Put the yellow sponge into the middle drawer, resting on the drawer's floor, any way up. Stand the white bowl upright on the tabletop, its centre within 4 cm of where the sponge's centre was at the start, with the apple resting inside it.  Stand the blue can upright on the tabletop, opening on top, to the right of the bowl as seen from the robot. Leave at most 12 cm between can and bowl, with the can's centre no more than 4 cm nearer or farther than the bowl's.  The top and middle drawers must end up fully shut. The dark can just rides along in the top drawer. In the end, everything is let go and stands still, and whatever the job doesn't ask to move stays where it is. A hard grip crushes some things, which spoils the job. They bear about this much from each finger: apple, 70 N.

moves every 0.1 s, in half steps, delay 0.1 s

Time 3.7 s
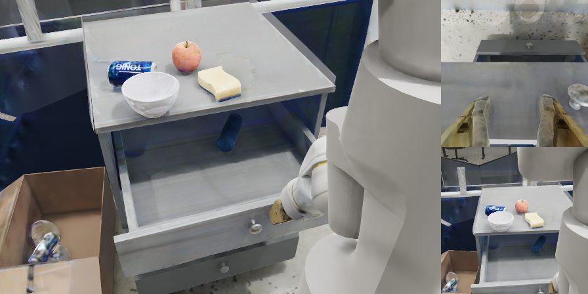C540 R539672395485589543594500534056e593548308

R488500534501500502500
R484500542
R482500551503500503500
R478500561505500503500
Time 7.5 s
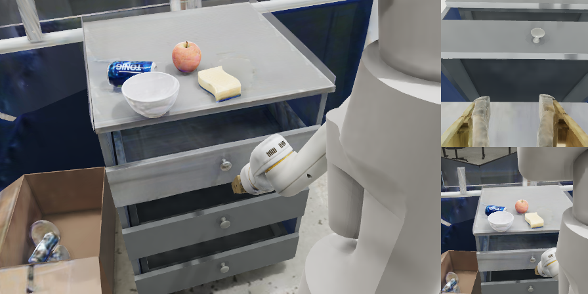C540 R518693435479580556593500536056e578560368

R454640475496492499500
R459634482496492499500
R460626487494494499500
R473600502
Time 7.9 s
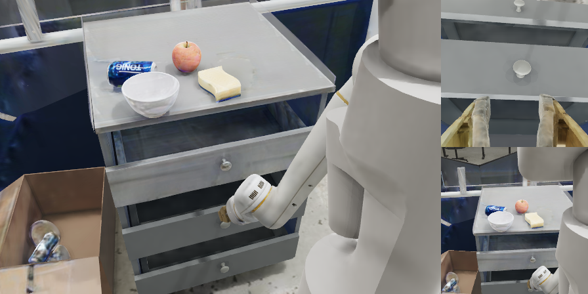C540 R508721433476580554591500541056e568579393

R484578517
R492558525
R493550523
R499528514500500500460
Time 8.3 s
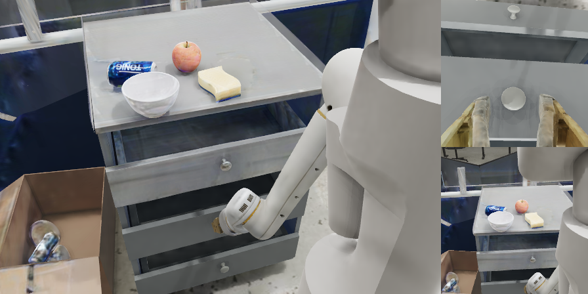C540 R505733437476581553591500541056e564591402

R501512502500500500460
R502502500500500500460
R502500500500500500472
R502500500500500500472
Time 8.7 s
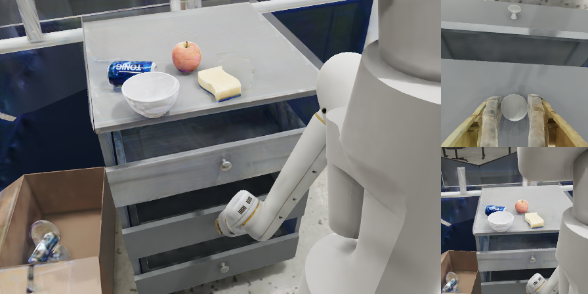C540 R505735438476581553591500542029e563594404

R502500500500500500472
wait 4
R509500478
R514500456
R522500431
R527500420
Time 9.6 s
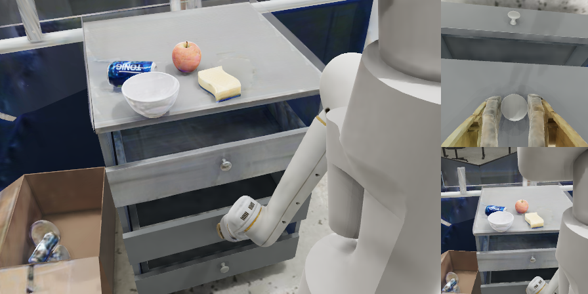C540 R507735430476581554591500541029e564594404

R528500414
R527500418
R527500418
R527500418
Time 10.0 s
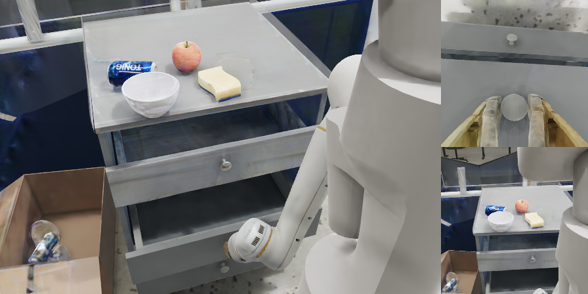C540 R511735416476581553591500541029e566596404

R528500416
R527500418
R525500428
R520500439
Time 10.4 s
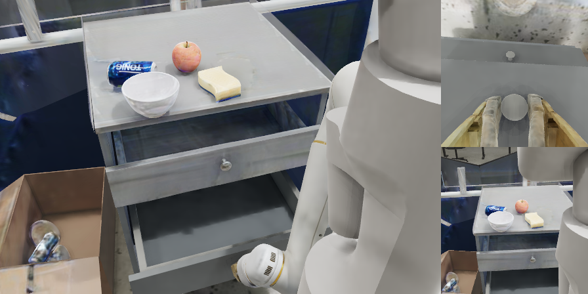C540 R517735398476581553591500541029e566602406

R512500466500500500527
R505500489500500500527
R502500500500500500522
R500500500498500500505
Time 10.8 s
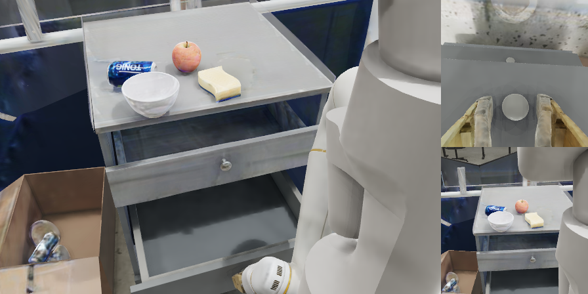C540 R519735394476581553591500541052e566605407

hold
hold
hold
hold
